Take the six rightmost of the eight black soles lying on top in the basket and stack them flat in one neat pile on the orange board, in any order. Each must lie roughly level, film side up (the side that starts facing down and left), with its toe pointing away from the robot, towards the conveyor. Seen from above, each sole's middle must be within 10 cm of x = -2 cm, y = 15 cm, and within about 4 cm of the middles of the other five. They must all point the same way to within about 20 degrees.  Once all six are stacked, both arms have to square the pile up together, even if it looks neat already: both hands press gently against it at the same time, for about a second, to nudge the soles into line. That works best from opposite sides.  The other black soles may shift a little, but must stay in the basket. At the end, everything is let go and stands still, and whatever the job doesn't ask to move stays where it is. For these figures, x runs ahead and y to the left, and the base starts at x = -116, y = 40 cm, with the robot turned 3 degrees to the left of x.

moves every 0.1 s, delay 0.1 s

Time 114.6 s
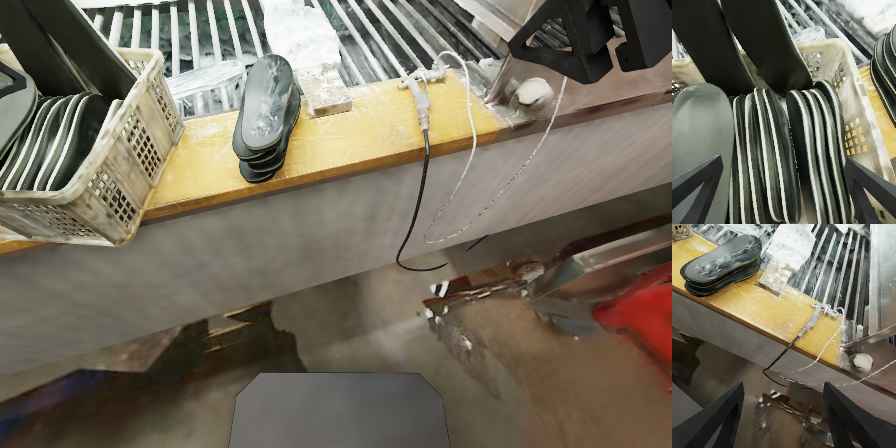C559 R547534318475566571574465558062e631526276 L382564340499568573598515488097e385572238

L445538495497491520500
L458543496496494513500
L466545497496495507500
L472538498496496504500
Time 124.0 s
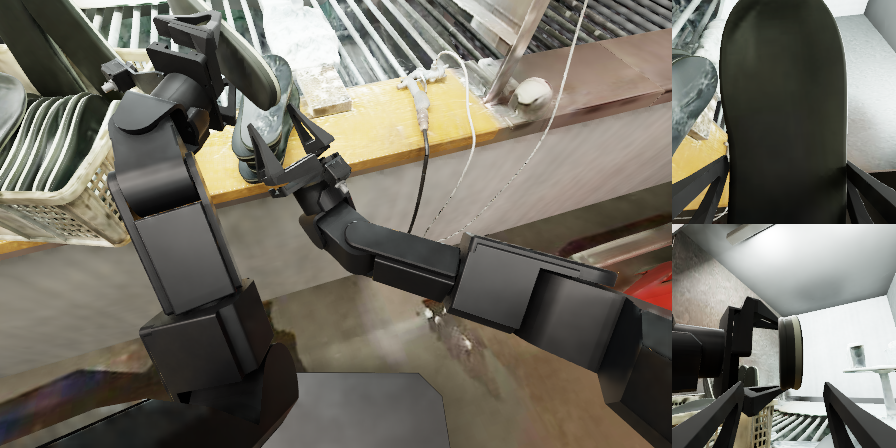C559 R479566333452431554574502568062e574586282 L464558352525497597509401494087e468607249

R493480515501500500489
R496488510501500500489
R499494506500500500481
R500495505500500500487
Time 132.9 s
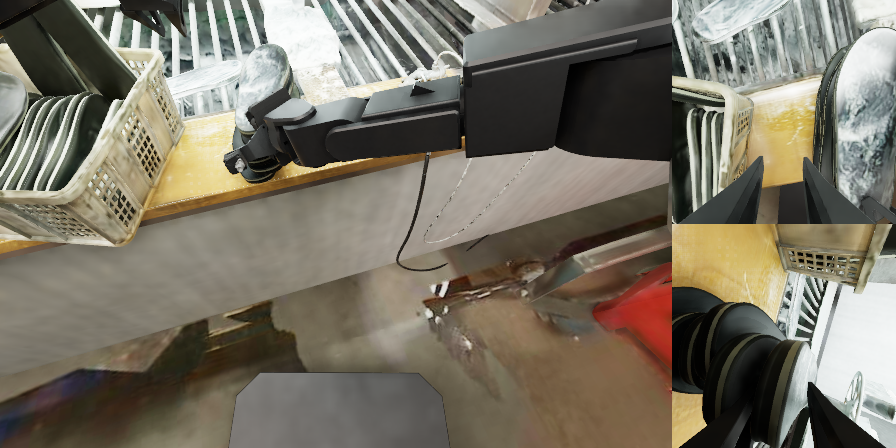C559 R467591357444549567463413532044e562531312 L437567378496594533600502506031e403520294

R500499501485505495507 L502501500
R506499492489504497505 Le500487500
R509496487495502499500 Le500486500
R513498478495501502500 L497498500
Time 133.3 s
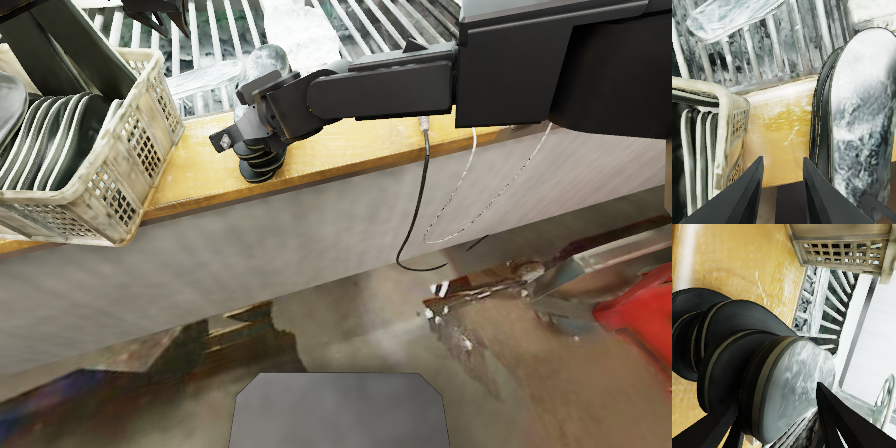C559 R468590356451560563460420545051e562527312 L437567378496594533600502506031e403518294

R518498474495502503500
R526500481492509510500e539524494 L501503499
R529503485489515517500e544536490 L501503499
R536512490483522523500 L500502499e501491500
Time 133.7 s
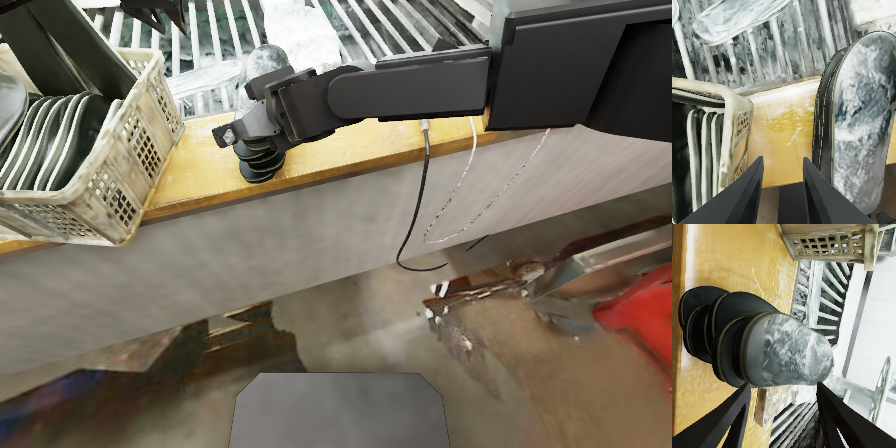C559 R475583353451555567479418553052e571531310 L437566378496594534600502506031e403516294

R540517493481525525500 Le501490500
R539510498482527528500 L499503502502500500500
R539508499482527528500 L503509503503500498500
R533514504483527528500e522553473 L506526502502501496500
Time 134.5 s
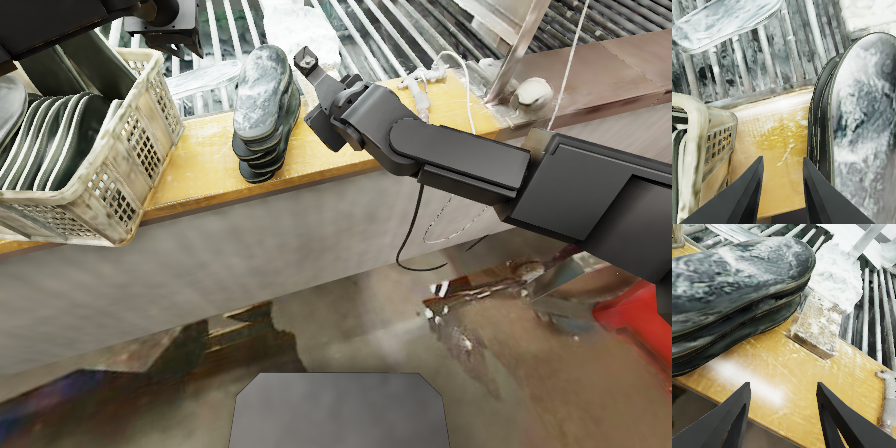C559 R497592364465553577578471555052e583564297 L441582381504590544600494502031e403526293

R498546541482529527500 L507546504502499492500
R500547539484525521500 L504542503501499494500
R501546535486520516500 L505539503500500495500
R501539527490513509500 L505533503499501496500
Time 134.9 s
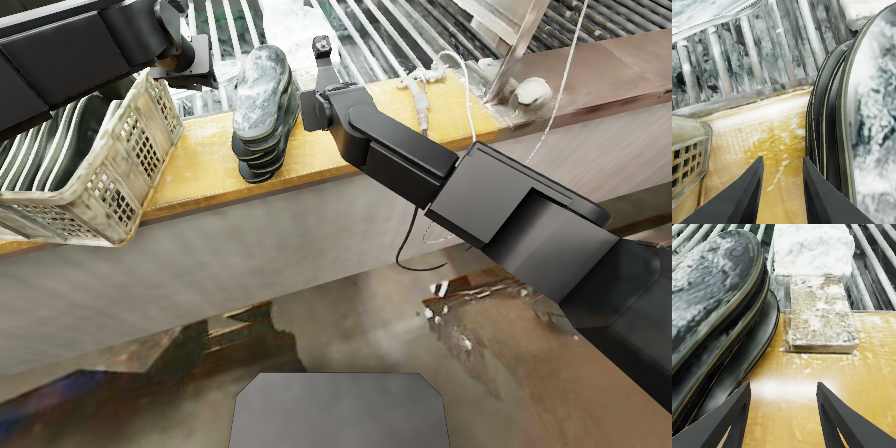C559 R493601379471555578595505531052e567573295 L441595382510587548599488501031e403534292

R502533522492507504500 L502529503498500497500e509519502
R502525513495503502500 L501522502e507516502
R504512512498503500500 L502518501498499498500
R502507505 L503510500
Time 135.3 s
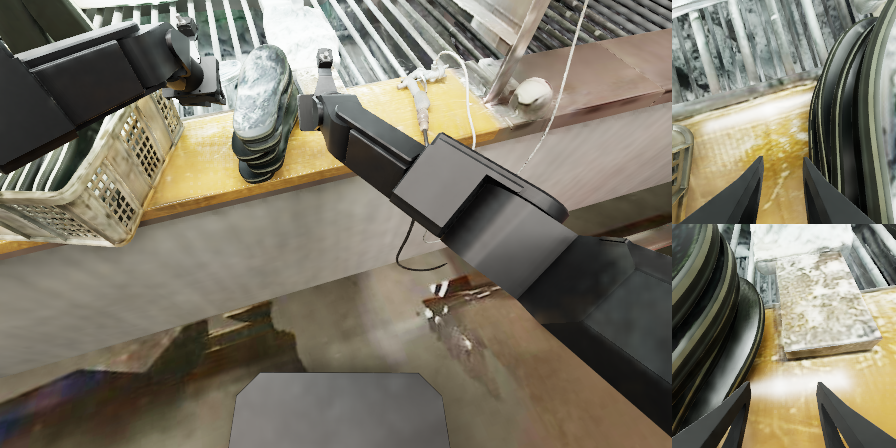C559 R492611387475559577597512522052e557573296 L441604383513588547599486499031e405540293

R500506500 L503506501
R500505498 L503505500
R501505498 L504505500
R501505498 L504505500
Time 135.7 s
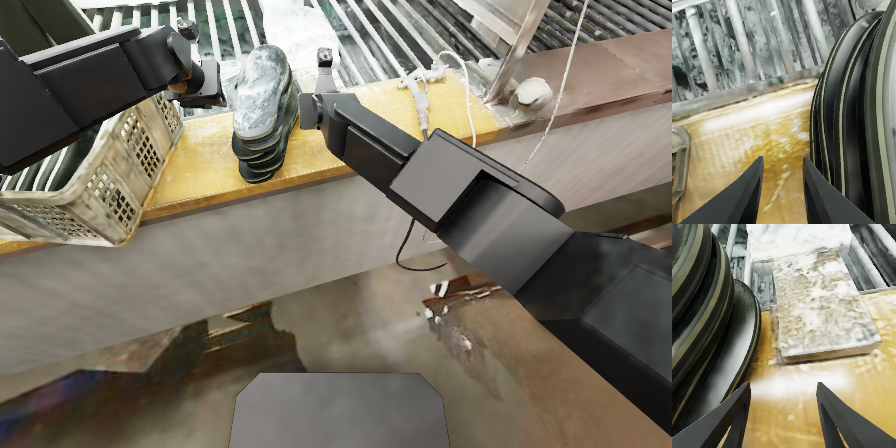C559 R492611388476560576597512522052e556572297 L441605383513588546599486499031e406541293

R501505498 L504505500
R502504499 L503504500
R502503499 L502504499
R502502499 L500503499
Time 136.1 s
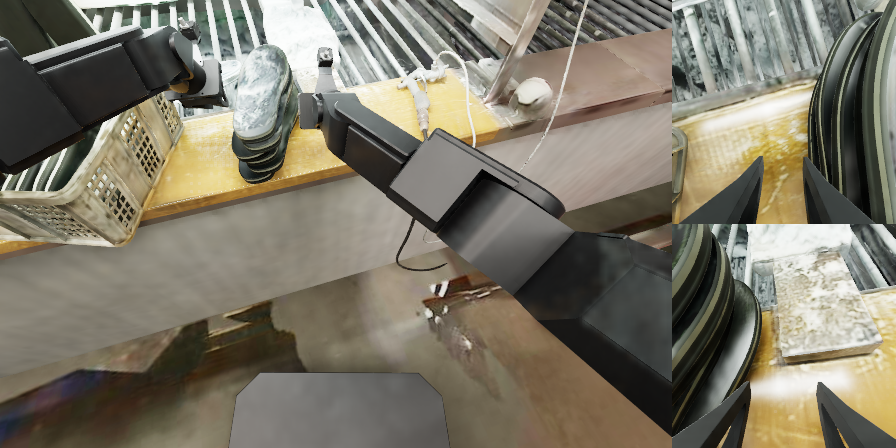C559 R492611388475560576597513522052e556572297 L442605383513588546599485500031e406541293

R502501500 L500502499
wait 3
R498500500 L502501500
R496500500 L504501500
R493501500 L508501500
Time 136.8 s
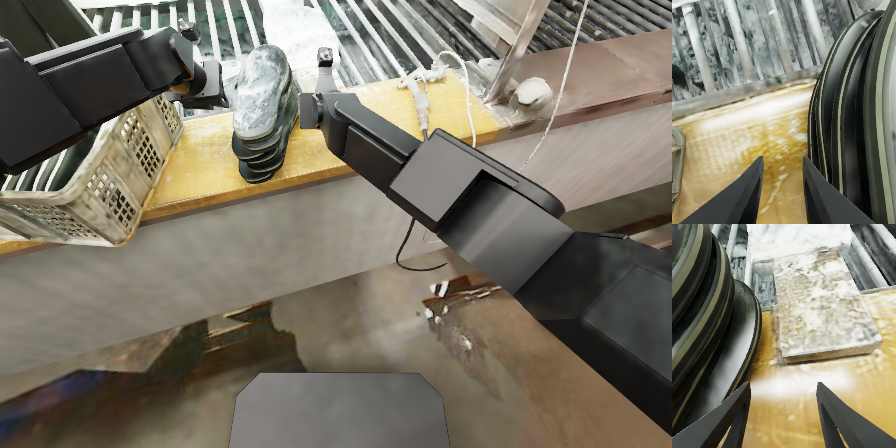C559 R492611388475560576597513522052e556572297 L442606383513588546599485500031e407541293

R490502499 L511501500
R485502498 L512500500
R483500498 L513500499
R485500498 L512500499
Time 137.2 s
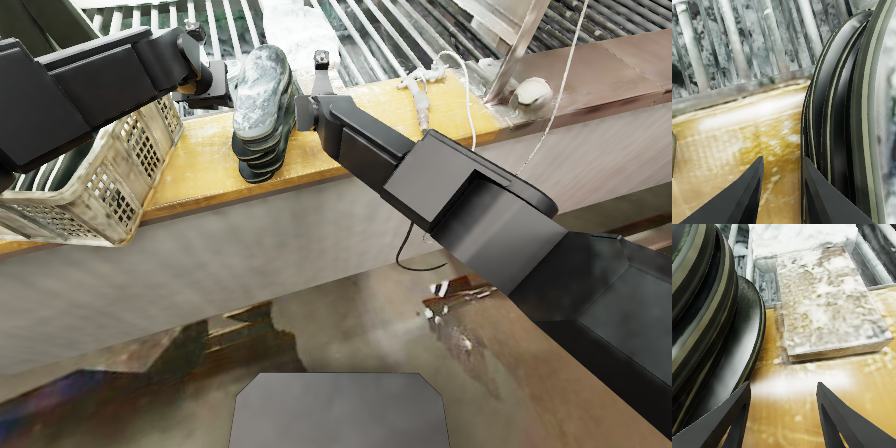C559 R489613387475560576597513521052e553571297 L445606384513588546599485501031e408541294

R487498500 L514500499
R491497501e494491505 L512500499
R491496502e494490506 L511500499
R491495503502498498500 L510500499
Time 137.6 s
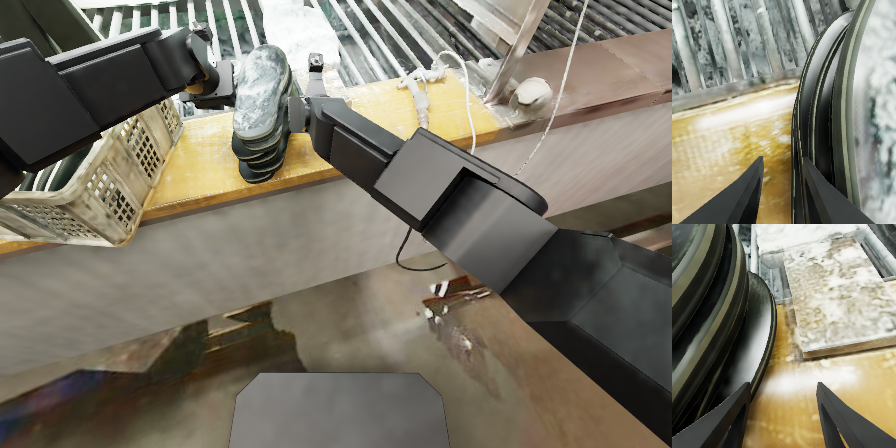C559 R487613387475560576597515520052e551570297 L447606384513588546599485501031e409542295

R491498501 L511500499
R488499499 L514499499
R486497499 L515499499
R487497499 L515499499
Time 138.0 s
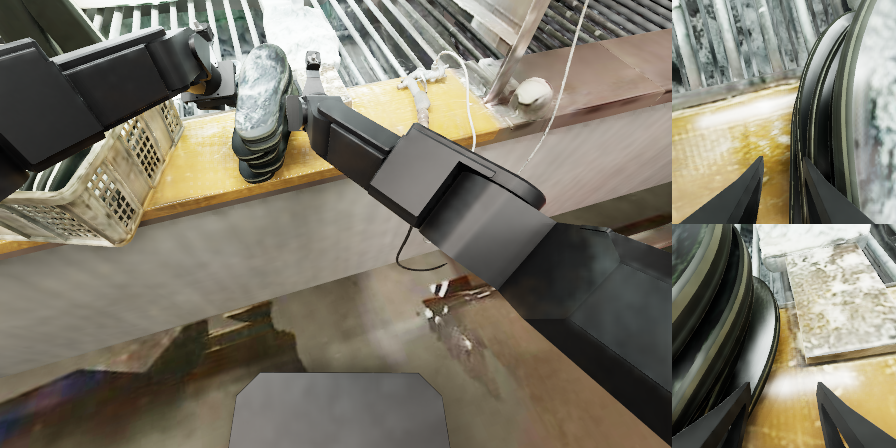C559 R486613388476560576597514519052e550569298 L448606384512588546599485503031e410542296

R487497497 L516499499
R487497497 L516499499501503500500
R487497497e493494503 L516499499501503500500
R487497497 L516499498501504499500
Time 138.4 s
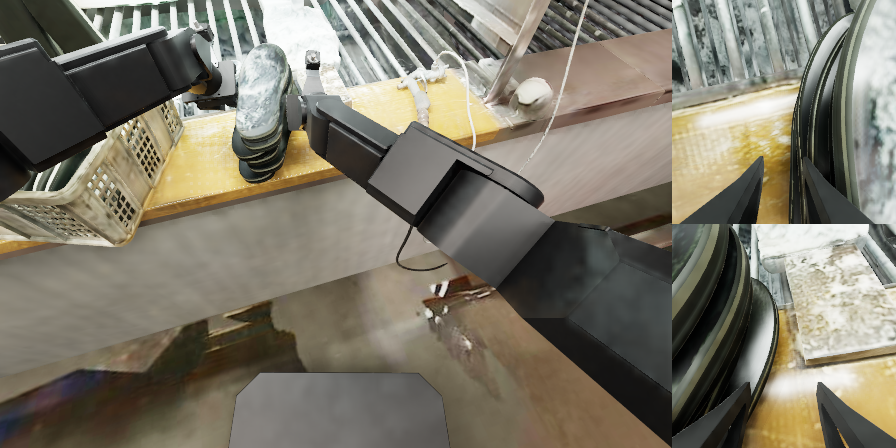C559 R486613388476560576597515519052e549569298 L448606384511588546599485504031e410542296

R488496497501497498500 L516499498500504499500
R489497497 L516499498500504500500
R489497497 L515498498501504500500
R488497497 L516498498501504499500
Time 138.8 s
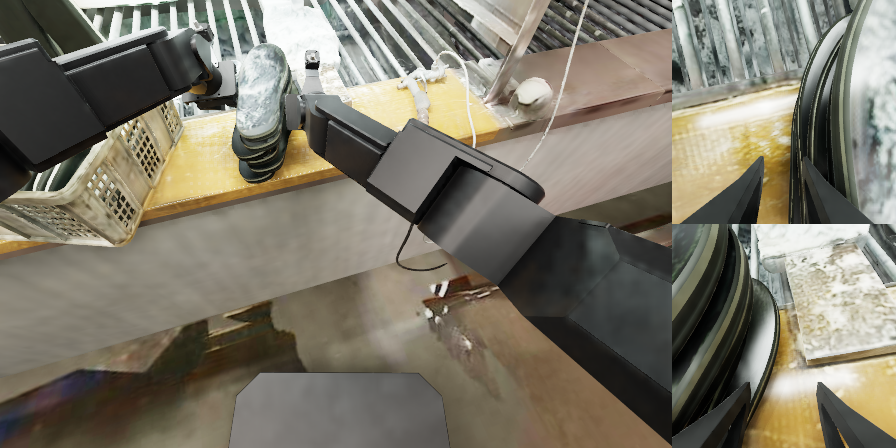C559 R486613388477561576597514518052e549568299 L448606384511588546599486504030e410542296

R488496497 L516499498500504499500
R488497497 L515498498500504499500
R488497497 L515498498500504499500
R488497497 L515498499501504500500
R488497497 L515498499501503500500
R488496497 L515499498500503499500
R488496497 L515499498500504499500
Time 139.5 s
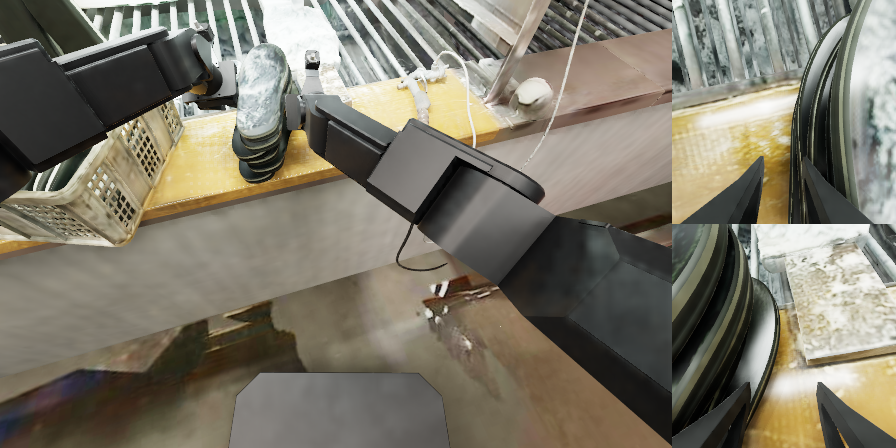C559 R486613388477561576597514518052e549568299 L448606384511588546599486505030e410542296

R488496497 L515498498500504499500
R491496497 L511499498500504499500
R494497497 L508498498501503499500
R504497497 L500497498
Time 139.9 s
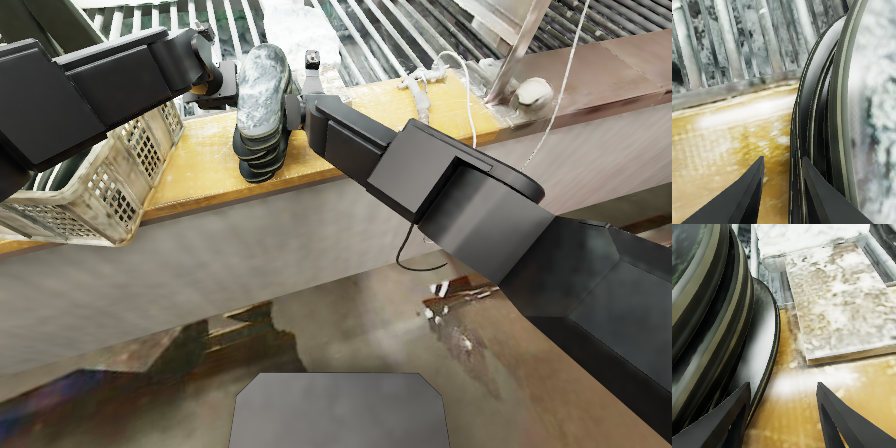C559 R486613388477561576597514518052e549568299 L448606384511588546599485503030e410542296

R511496497 L493496497
R520490498503500500505 L488486497500500502500
R526489496504502501505 L486477496500499503500
R524485490504503502509 L488458497504499505500
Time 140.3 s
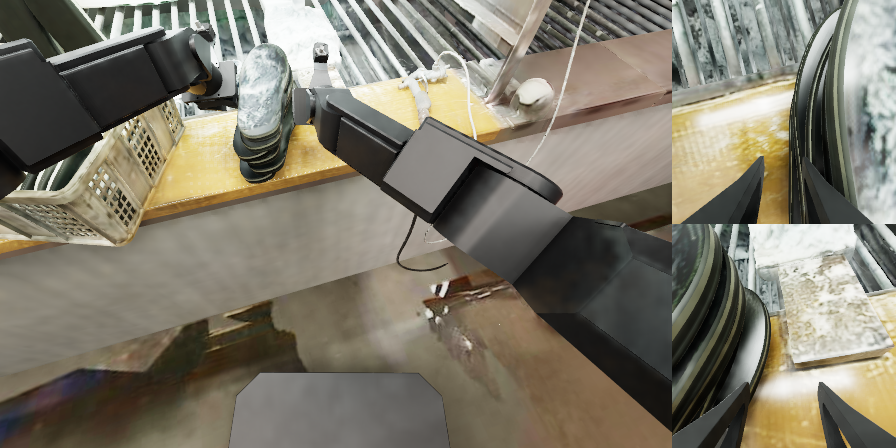C559 R491609389477559577597515518054e555568299 L449605382513588545599485501030e409541295

R522480487505504503507 L488442499506498507500
R518471487507503504509 L494434495509500507510
R519468486507504505507 L497433492510501507510e481478490
R521468487507504504510 L495441486509501506528e480483486
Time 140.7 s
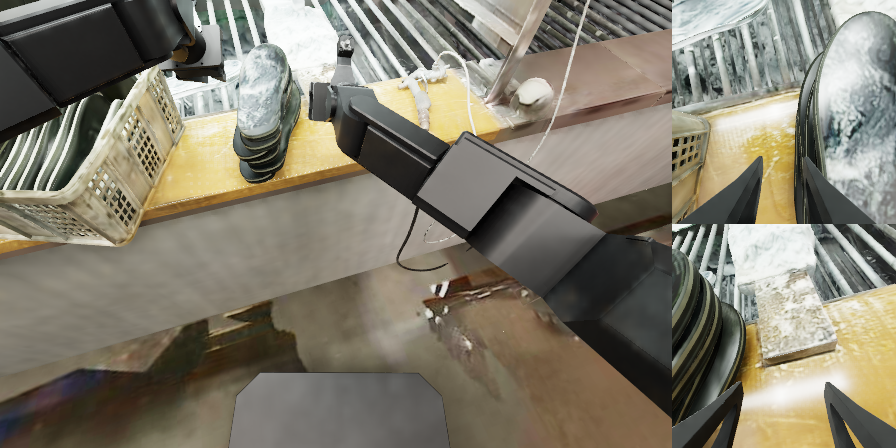C559 R503600384482553583598518510066e567572296 L445583380501585552600497503037e403532293

R522469486506504504507 L495445486510500502523
R521471487506504504508 L494454490510501502524
R518473488506504504506 L493463494508500501514
R512482490504503503505 L494480497504500501508
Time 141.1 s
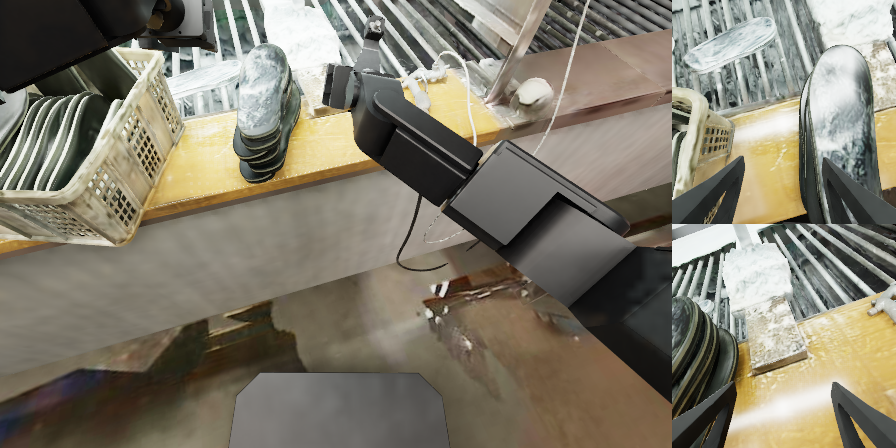C559 R512590381486547587597522504077e574574293 L444570375499580560600499502067e398528289

R508488492503501502500 L494487500
R504494495 L493489502
R504498496 L492490502
R502501497 L492490502
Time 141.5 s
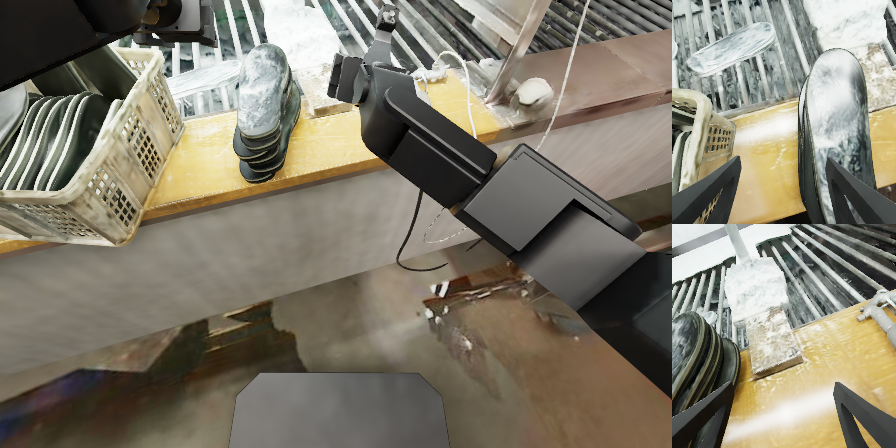C559 R513586379486545588597524503078e577575292 L445569374500580560600499501067e397527288

R502501498 L492490502
R502502498 L494492501
R503502498 L497496500
R502501498 L499498500
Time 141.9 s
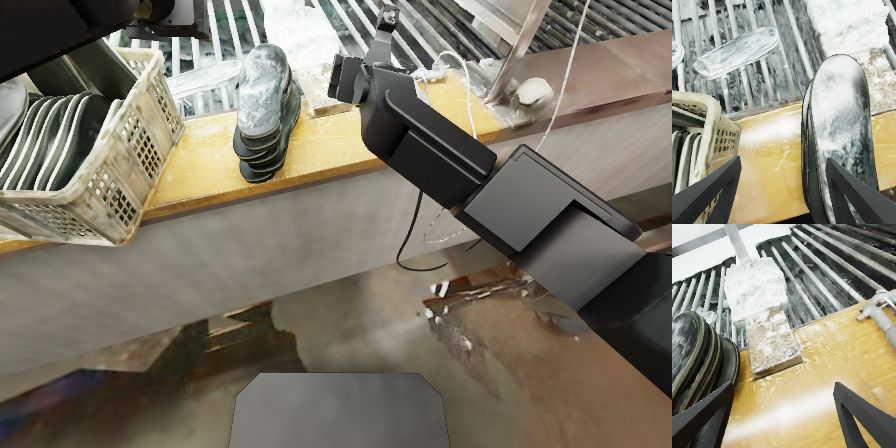C559 R514587379486545588597524503078e577575292 L443567375498579561600500502067e396526288

hold
hold
hold
hold
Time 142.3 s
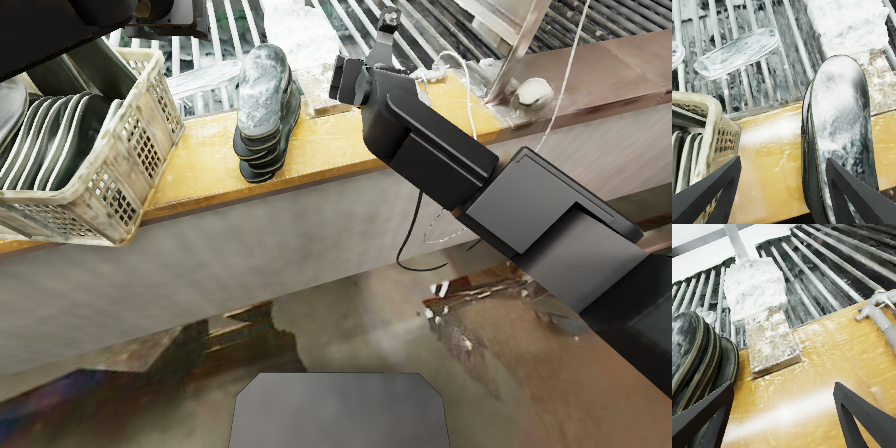C559 R514586379486544589597524503078e577575292 L443566375498579561600500502067e396526288

hold
hold
hold
hold
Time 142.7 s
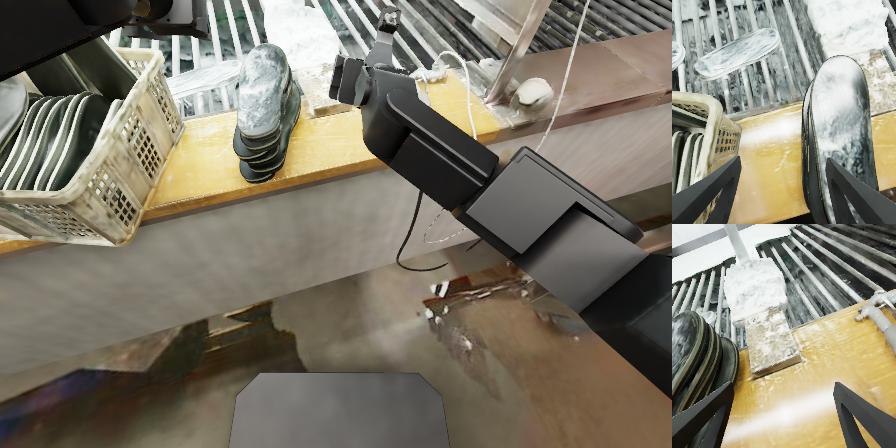C559 R514586379486544589597524503078e577575292 L443566375498579561600500503067e396526288

hold
hold
hold
hold
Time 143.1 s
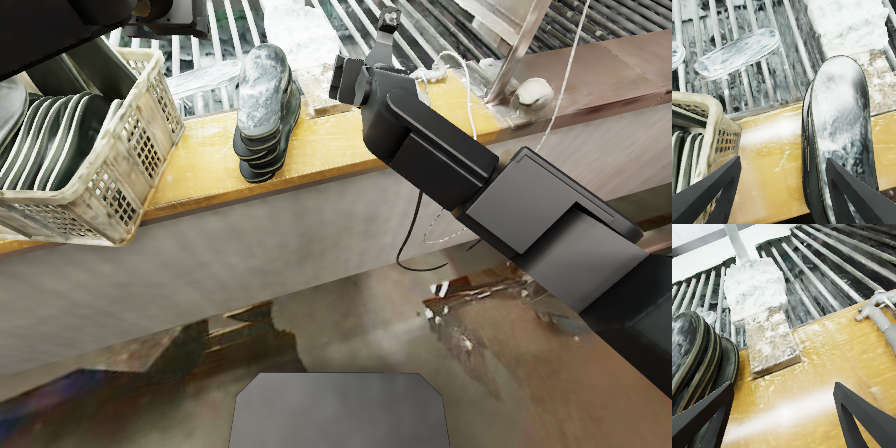C559 R514586379486544589597524503078e577575292 L443566375498579561600500503067e396526288

hold
hold
hold
hold
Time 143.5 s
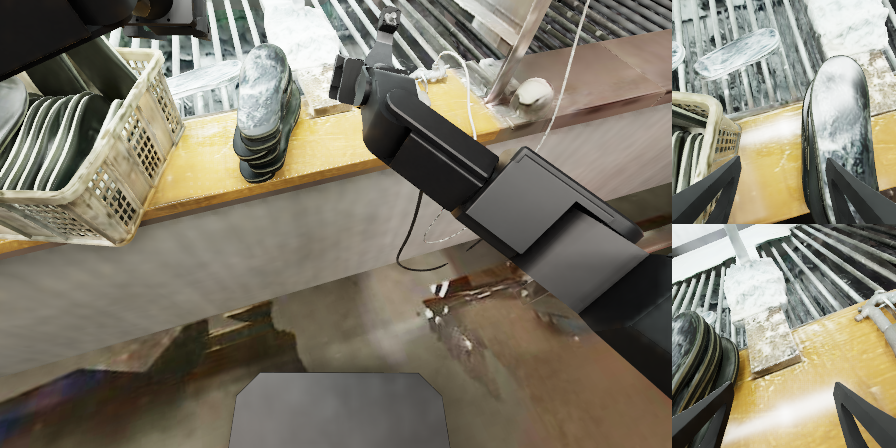C559 R514586379486544589597524503078e577575292 L443566375498579561600500503068e396526288

done
